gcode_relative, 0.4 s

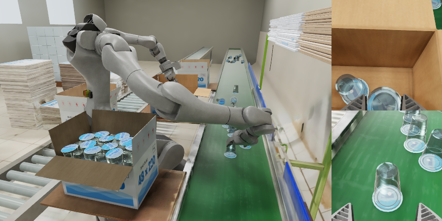R 485 -443 110, 44 59 -68, 80 -61 -1, 73. L 636 166 213, 31 -40 -86, -77 -63 1, 38. Camera -375 -1036 646, 56 76 -34, 81 -59 0

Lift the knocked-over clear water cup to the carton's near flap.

T1 G91 G1 X-0.6 Y-0.3 Z-0.9 A0.0 B0.0 C0.1 S73.9
T2 G91 G1 X-0.6 Y0.8 Z-2.0 A0.0 B0.1 C0.0 S24.7
